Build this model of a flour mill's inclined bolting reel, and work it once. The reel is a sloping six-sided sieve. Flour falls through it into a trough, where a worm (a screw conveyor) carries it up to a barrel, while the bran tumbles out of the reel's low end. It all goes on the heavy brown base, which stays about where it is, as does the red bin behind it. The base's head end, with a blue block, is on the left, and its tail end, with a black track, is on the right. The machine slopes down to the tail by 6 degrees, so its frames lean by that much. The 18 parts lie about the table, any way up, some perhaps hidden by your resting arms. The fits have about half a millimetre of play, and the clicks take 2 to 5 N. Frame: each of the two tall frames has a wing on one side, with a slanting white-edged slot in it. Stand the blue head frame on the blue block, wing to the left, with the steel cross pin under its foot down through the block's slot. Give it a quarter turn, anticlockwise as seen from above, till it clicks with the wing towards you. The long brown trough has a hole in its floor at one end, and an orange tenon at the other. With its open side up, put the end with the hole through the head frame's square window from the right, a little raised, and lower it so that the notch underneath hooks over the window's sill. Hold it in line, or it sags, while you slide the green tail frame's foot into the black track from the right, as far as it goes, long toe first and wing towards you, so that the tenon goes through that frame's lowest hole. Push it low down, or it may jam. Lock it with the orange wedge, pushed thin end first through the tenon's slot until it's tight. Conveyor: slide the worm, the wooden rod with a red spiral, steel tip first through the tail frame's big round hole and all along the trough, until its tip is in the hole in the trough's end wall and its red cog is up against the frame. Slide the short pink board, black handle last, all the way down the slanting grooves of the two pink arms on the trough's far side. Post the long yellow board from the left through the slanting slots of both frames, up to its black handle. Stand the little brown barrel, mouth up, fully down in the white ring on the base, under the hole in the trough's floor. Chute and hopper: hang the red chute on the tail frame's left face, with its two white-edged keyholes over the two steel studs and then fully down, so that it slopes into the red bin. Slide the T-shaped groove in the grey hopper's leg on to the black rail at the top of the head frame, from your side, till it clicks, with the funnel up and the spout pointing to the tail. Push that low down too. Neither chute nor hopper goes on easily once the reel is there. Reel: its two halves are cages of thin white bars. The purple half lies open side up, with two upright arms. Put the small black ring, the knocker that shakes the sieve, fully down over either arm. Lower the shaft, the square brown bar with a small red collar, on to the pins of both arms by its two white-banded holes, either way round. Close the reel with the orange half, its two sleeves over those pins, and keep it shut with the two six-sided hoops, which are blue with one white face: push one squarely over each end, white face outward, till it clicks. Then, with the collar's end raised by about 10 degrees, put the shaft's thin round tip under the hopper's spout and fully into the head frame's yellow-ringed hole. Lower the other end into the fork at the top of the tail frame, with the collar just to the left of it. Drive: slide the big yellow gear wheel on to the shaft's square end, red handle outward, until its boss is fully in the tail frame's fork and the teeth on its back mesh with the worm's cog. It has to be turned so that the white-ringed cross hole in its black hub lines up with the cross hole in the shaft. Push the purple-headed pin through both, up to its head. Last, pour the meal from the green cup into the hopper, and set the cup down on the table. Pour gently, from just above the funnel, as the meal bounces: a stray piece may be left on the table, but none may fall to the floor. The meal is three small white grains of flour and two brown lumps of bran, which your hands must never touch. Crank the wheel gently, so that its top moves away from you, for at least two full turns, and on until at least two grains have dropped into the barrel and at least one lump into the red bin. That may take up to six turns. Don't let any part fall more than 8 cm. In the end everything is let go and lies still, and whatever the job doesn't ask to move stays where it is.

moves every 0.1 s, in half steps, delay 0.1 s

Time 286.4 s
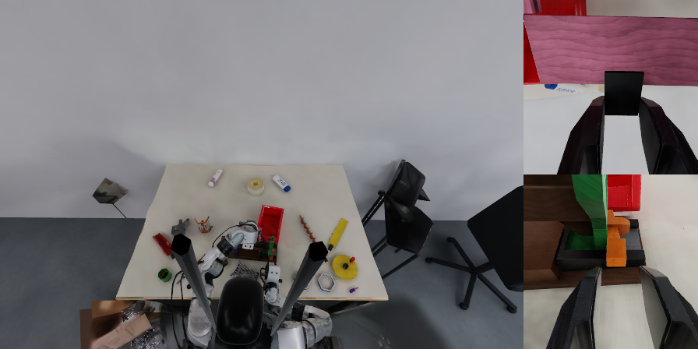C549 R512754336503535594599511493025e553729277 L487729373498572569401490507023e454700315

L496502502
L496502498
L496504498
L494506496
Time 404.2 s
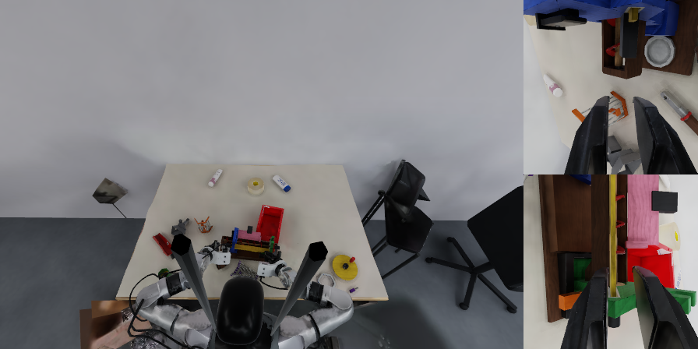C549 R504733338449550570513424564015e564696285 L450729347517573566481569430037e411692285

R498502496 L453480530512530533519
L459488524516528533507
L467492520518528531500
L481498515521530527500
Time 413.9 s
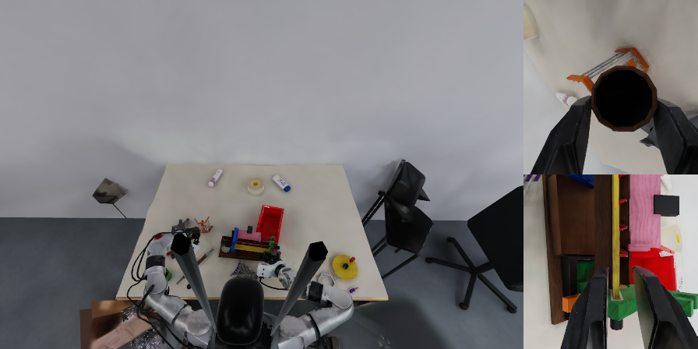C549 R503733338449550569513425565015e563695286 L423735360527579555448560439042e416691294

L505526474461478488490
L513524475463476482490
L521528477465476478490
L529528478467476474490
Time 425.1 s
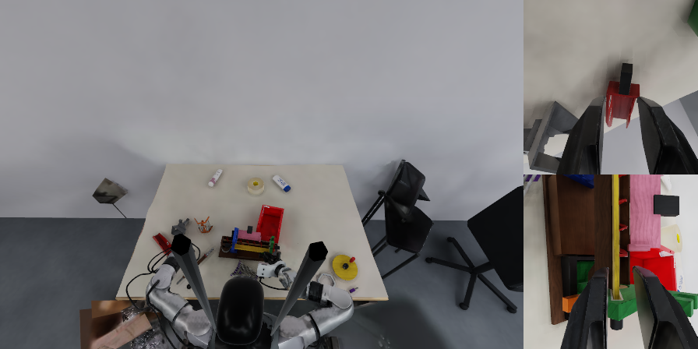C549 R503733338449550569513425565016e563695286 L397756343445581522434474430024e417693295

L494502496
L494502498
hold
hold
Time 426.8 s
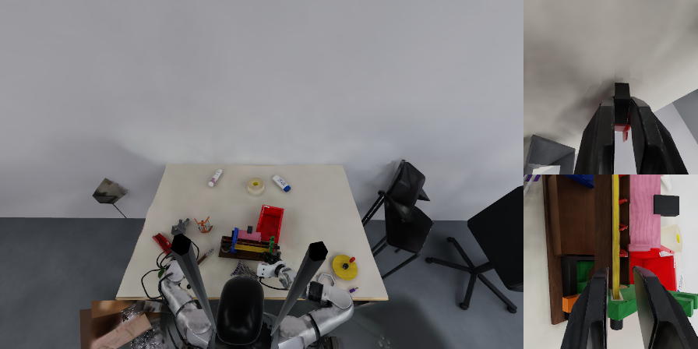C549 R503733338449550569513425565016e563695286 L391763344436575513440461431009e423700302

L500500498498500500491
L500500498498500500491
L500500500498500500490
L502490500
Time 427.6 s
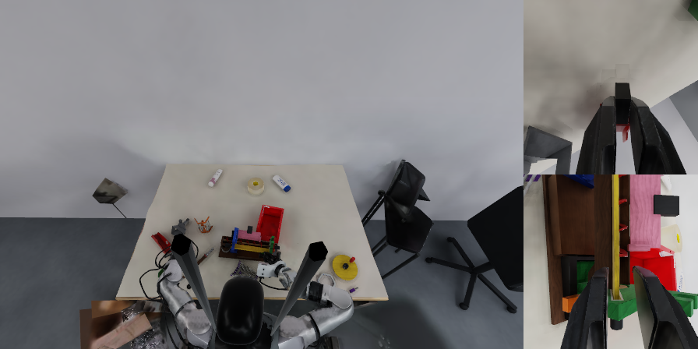C549 R503733338449550569513425565016e563695286 L390758344435575512440459431009e422698302

L502488500
L504498502
L502496502
L502496504
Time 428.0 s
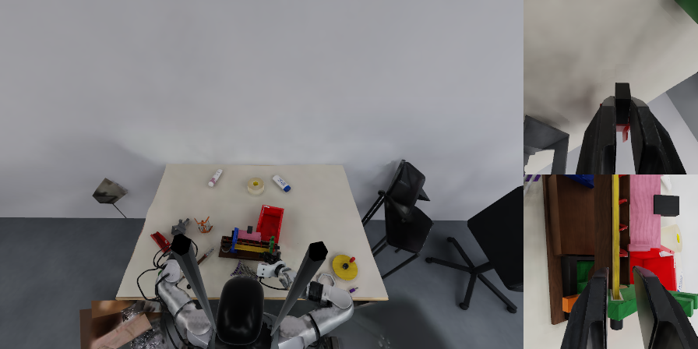C549 R503733338449550569513425565016e563695286 L391757344435575512440459432009e421697301

L502496504
L500496504
L500498502
hold
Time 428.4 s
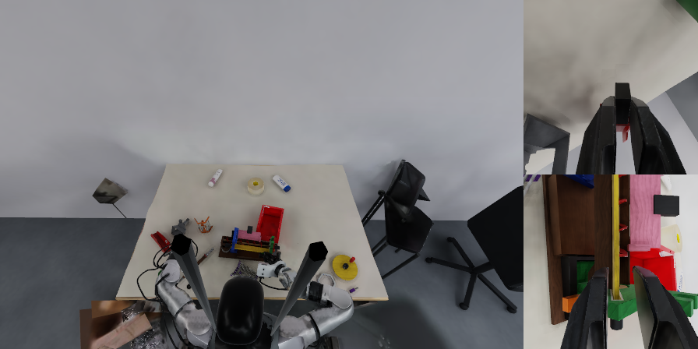C549 R503733338449550569513425565016e563695286 L391757344435575512440459431009e421696301

hold
hold
hold
R498460496497498514540 L509464518514506493491
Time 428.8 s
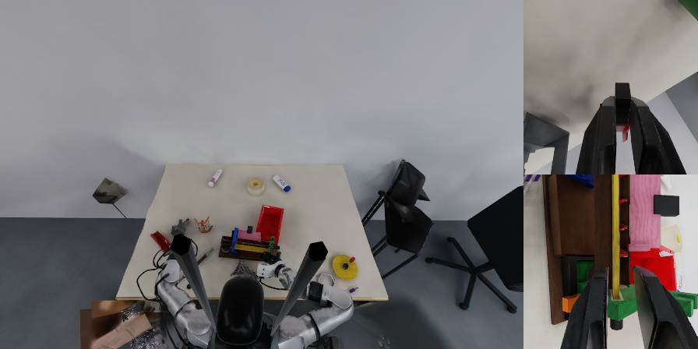C549 R503733338449550569513425565016e564694285 L391757344435575512440460431009e420695300

R496420494493498528540 L520426535527510487491
R500422496488498533540 L534416538529512482490
R500448496484496531535 L548430534523512481490
R510470501479498525523 L553440525517512481490
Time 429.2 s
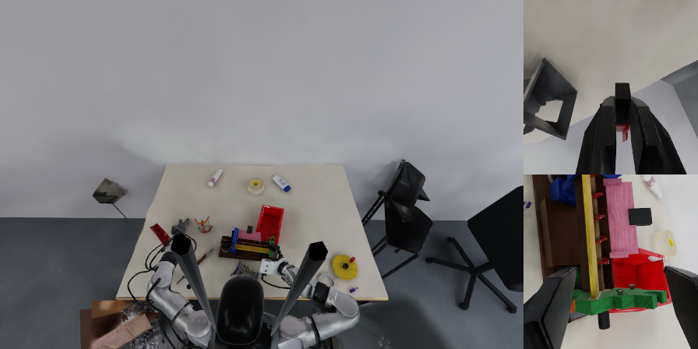C549 R504723337441546566523431569073e565689280 L394744350443577527434477428010e418689296

R522488505479502521510 L559444521513508479490
R526498507477502521500 L569448518507508478490
R530506506477504521500 L573448518503506476490
R522502507485502515500 L551466511501504484490
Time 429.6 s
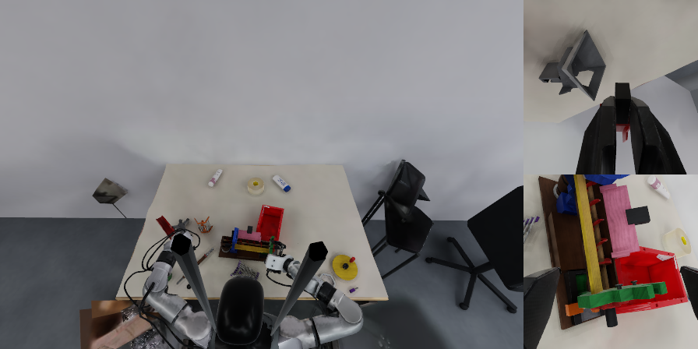C549 R508722338436547560531444577082e566688277 L404733353452581534430489429010e417685295

R526504503485504515500 L555470511497506484490
R536506500481504515500 L563464511495508484490
R546510502477506519500 L577452514493510482490
R532504502485504515500 L553470509495506486490
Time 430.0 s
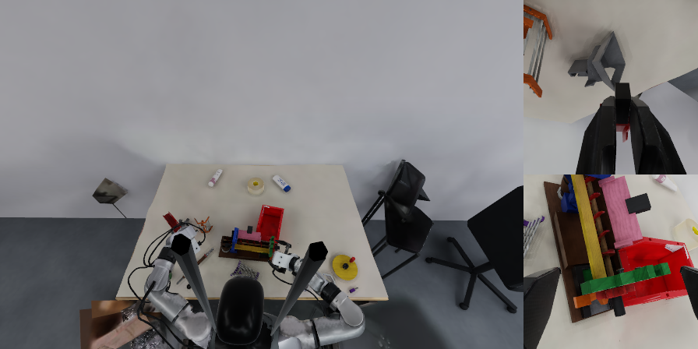C549 R513723338433548556536455582082e567687274 L413727355460585534428493431010e420683297

R536502498487504517500 L554472505493508488490
R546502492485506517500 L562466505493510486490
R560502489481508521500 L581454508491514484490
R540498494487506517500 L558470505493510488490
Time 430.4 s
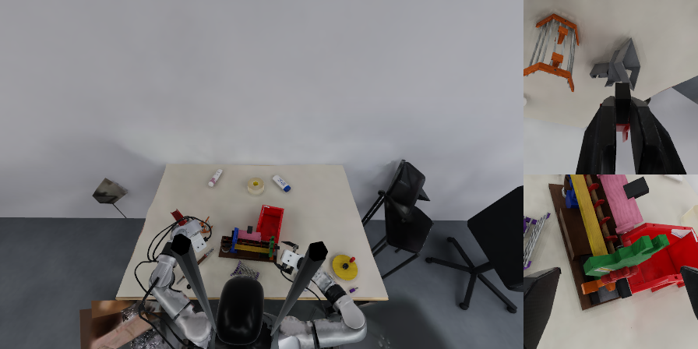C549 R520725336430547553541466585082e567686272 L422721356466589532425495435009e423681299

R546496490489506519500 L556470503495510488490
R553496483487508521500 L562464501495514488490
R569498478485512523500 L580454502493518486490
R547494488491510516500 L558468499495514488490
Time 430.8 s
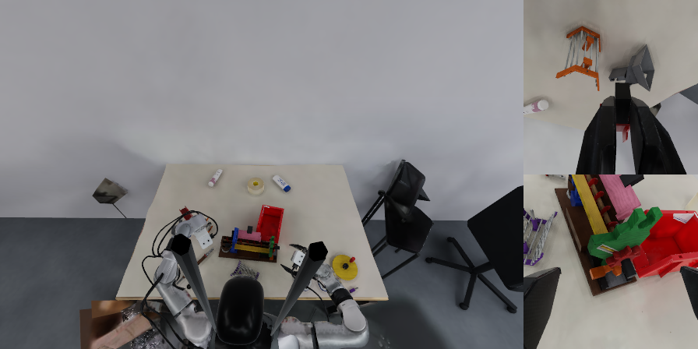C549 R528725333426544552547478586082e567684269 L432715357473591530420496440009e427678302

R549496485491512516500 L558470497495514488490
R555498481491514518500 L564464495495518488490
R569500476489518523500 L582456496495522484490e538468508
R549498487493514516500 L560470495497516488490e530470502
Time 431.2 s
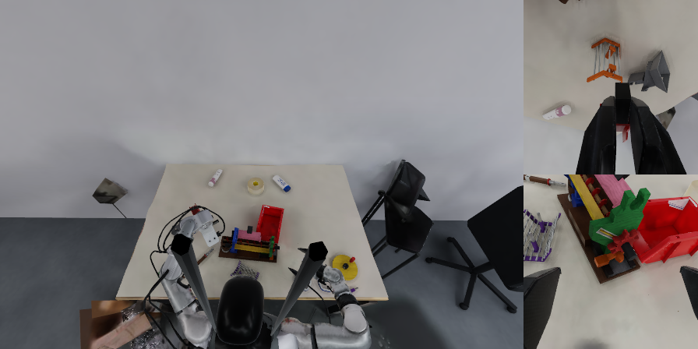C549 R536725329425539553553488584082e567683267 L442708357481593530415500447009e432676304

R549498487495516514500 L556478491495514486490
R553500485493518516500 L564484491493516482490
R565502481491522520500 L584472490495520478491
R548500490495518514500 L592478489495522484490
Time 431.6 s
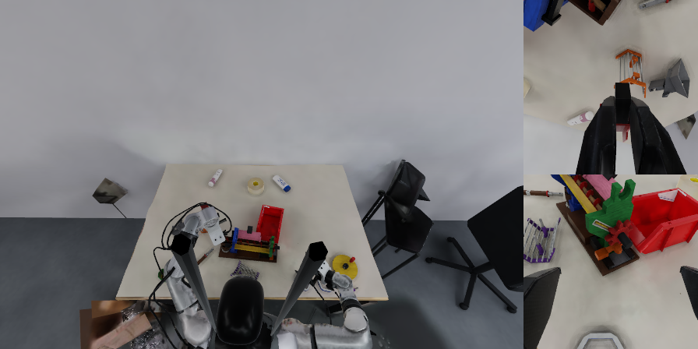C549 R542725326425533557560498580082e567682266 L452704355491595529412506453009e437672305

R532500496498512504500 L594490489495524490490
R516500499500506500500 L594500489496526494490
R516502499498506498500 L566498493498518494490
R514502499498506498500 L564504489496518496490e536486500
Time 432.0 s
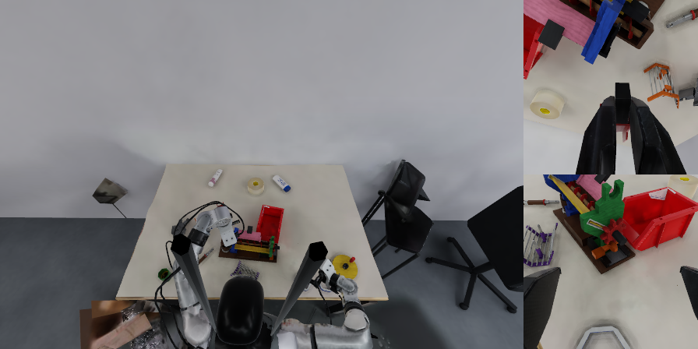C549 R545724326425531559562500578082e567683266 L466704354497596527407507465010e444671307

R514502497498506498500 L569510484496522500490e544486500
R510502499 L583520480494528506490
R506502500 L553518487494518504490
L555518483494520504490
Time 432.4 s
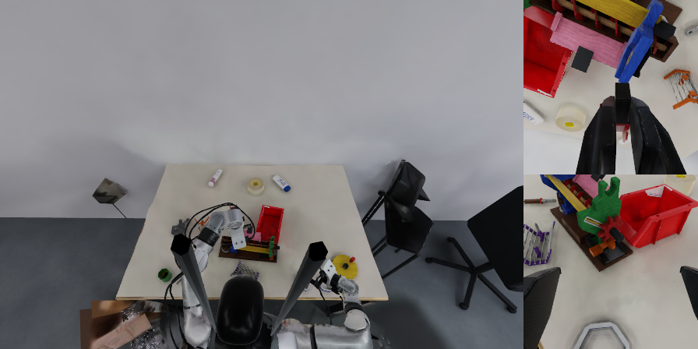C549 R546725326427532560564500577082e567682265 L478706351498597525403504478010e451670308

L557522479494522506490
L575530470494528508490
L572532466494528508490
L570536462493528510490
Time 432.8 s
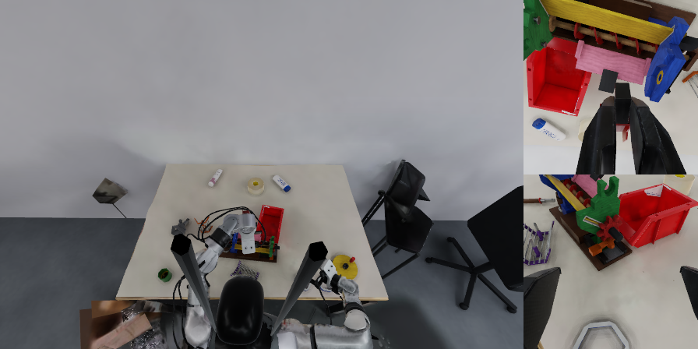C549 R546725326427532561564500577082e567682265 L488710347496597523400498491010e459671308

L564536463493526512490e556504491
L554536467495522510490e550502489
L541532474496516506490
L531528478496512504490
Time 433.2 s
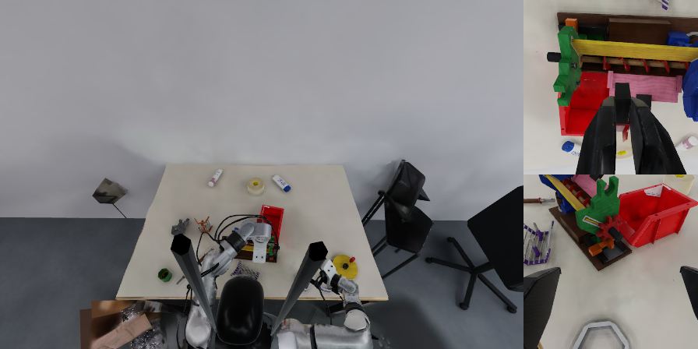C549 R546725326427532561564500577082e567682265 L498716341492598521401490506010e467672307

L529522480496510504490
L521516487498508502490
L516516493
L510518497
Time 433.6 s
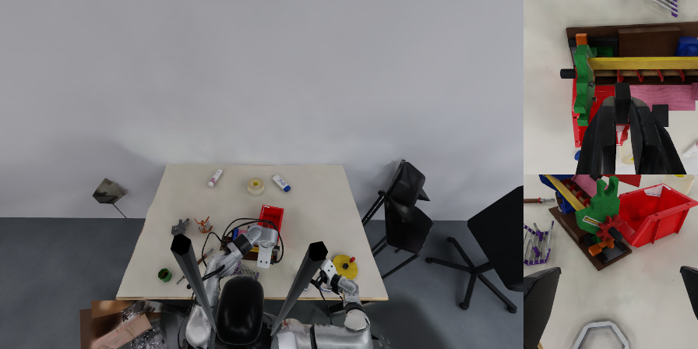C549 R546725326427532561564500577082e567682265 L502719339491598520401489511010e470673307

L506520500
L504520502
L504520502e514504495
L506520500e516502495
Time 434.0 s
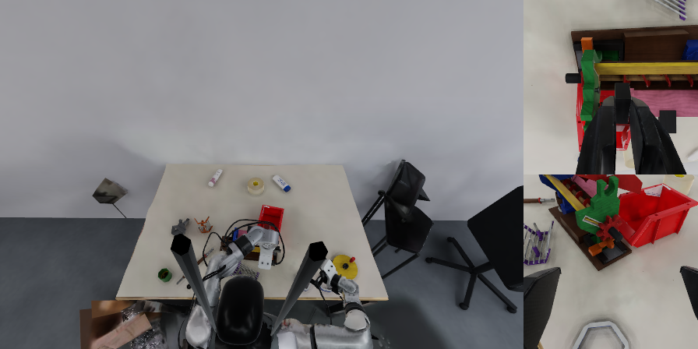C549 R546725326427532561564500577082e567682265 L503722338491598520401489512010e471674307

L504514500
L504506500
hold
hold
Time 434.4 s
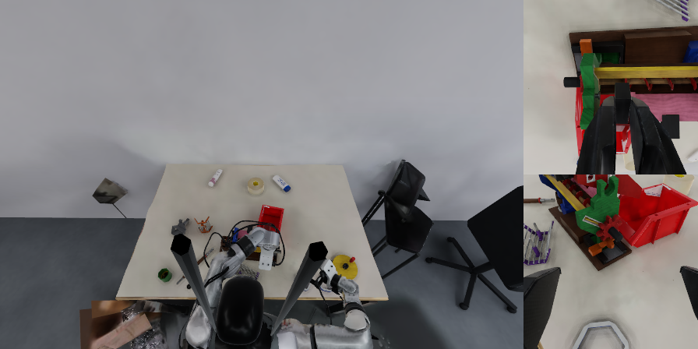C549 R546725326427532561564500577082e567682265 L503724338491598520401488512010e472674306

hold
hold
hold
hold
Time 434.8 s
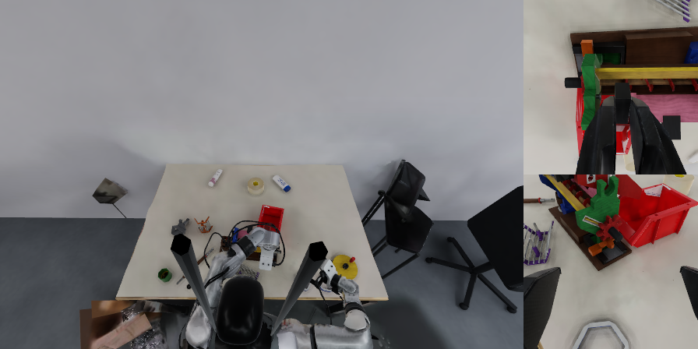C549 R546725326427532561564500577082e567682265 L504724338491598519401489511010e472674306

L500506500
L500510500498498498490
L498516500
L496518500
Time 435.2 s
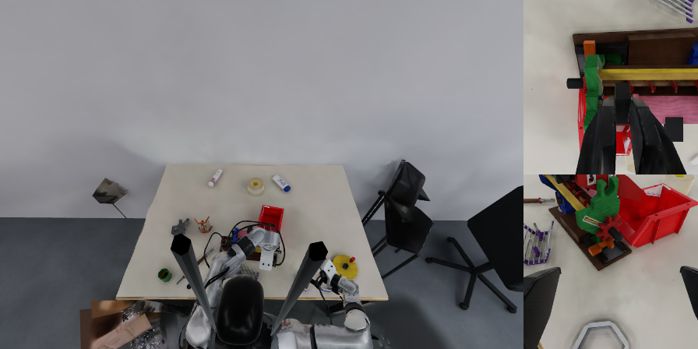C549 R546725326427532561564500577082e567682265 L504725338493598519401490511010e472674306

L494516500
L492516504
L492518502
L492520502
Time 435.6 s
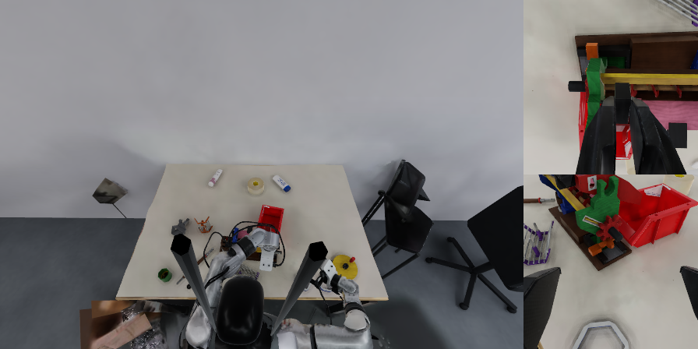C549 R546725326427532561564500577082e567682265 L505726338494598519401492510010e472674307

L492524498
L500500500500500500490
L500500500
hold
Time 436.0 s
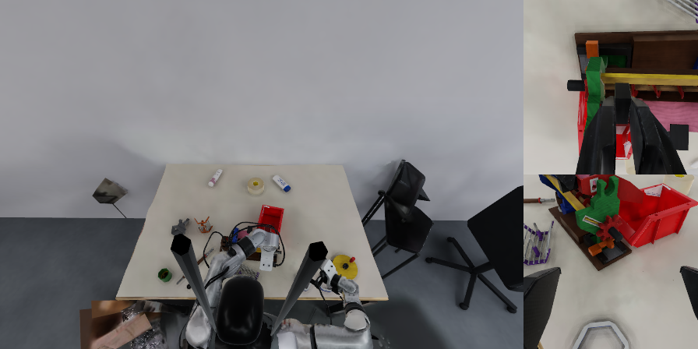C549 R546725326427532561564500577082e567682265 L504727339493598520401491510010e472674307

hold
hold
hold
hold
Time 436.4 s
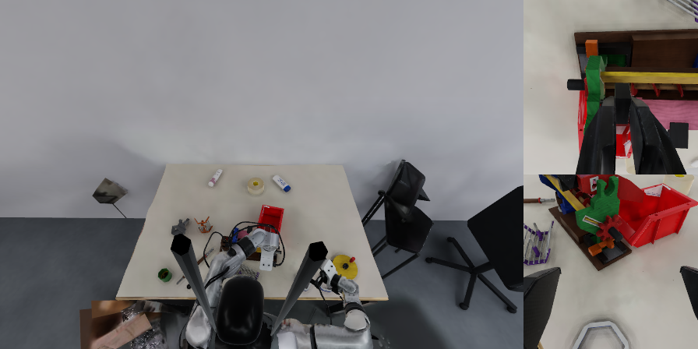C549 R546725326427532561564500577082e567682265 L505727339494598520401492510010e472675307

hold
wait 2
L498496498496500500490
L494494496494498502490
L494498496494498502490
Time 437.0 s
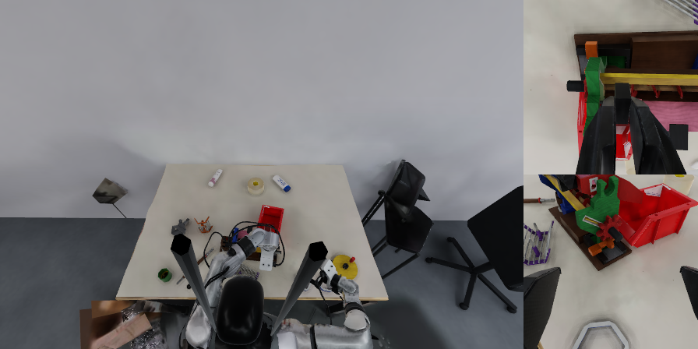C549 R546725326427532561564500577082e567682265 L504727339493598518401491510010e472675307

L496506496
L498514498
L496520498
L500500500500500500490
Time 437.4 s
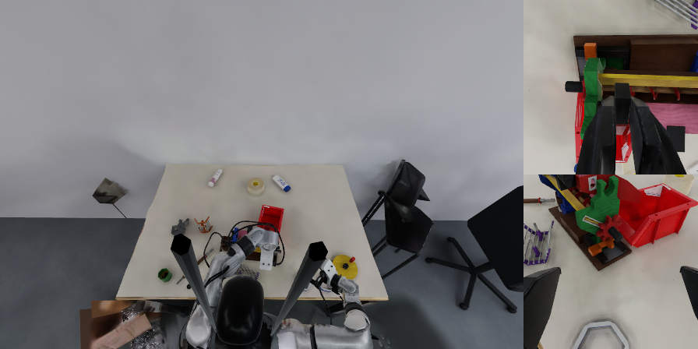C549 R546725326427532561564500577082e567682265 L504727339494598517401492508010e472676307

L500500500
hold
hold
hold
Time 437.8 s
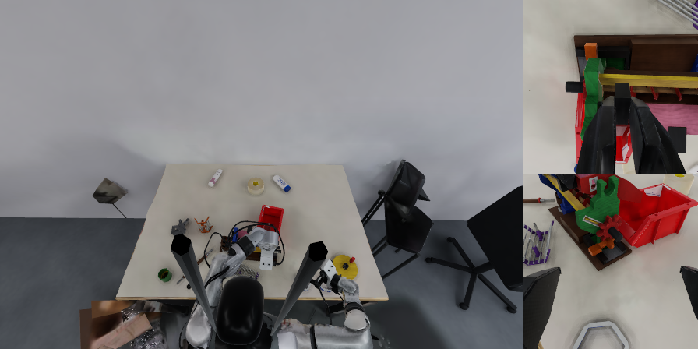C549 R546725326427532561564500577082e567682265 L504727339494598517401492508010e472676307

hold
L498496498498500502490
L496492496494500504490
L496498496494500502490
L498506498
